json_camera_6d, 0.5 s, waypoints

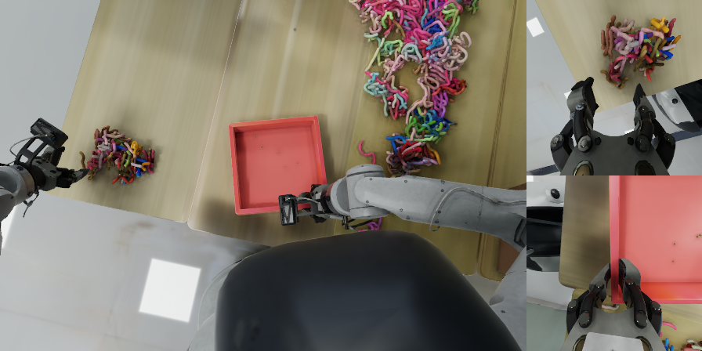R 107 78 988, -42 19 89, -10 -98 16, 13. L -462 -27 937, 25 -28 93, 85 51 -8, 64. Camera 1025, 0 -16 -99
{"right": {"position": [0.107, 0.078, 0.988], "rotation": [-0.903, 0.024, -0.429, -0.101, -0.982, 0.158], "gripper": 0.013}, "left": {"position": [-0.462, -0.027, 0.937], "rotation": [0.454, -0.811, -0.370, 0.854, 0.514, -0.079], "gripper": 0.064}}

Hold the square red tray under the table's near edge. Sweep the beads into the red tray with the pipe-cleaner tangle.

{"right": {"position": [0.107, 0.078, 0.986], "rotation": [-0.904, 0.023, -0.428, -0.101, -0.982, 0.162], "gripper": 0.046}, "left": {"position": [-0.462, -0.027, 0.937], "rotation": [0.451, -0.810, -0.375, 0.855, 0.513, -0.080], "gripper": 0.064}}
